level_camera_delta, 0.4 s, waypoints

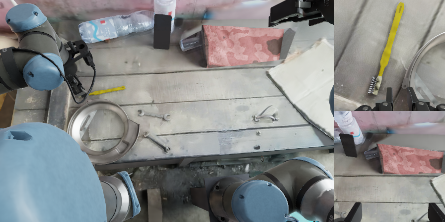R 279 337 331, -6 88 47, 100 2 10, 87. L -265 682 319, 12 99 -11, 52 -15 -84, 22. Camera 765, 5 94 34, 100 -5 0

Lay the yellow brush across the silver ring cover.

L549506535514537511499
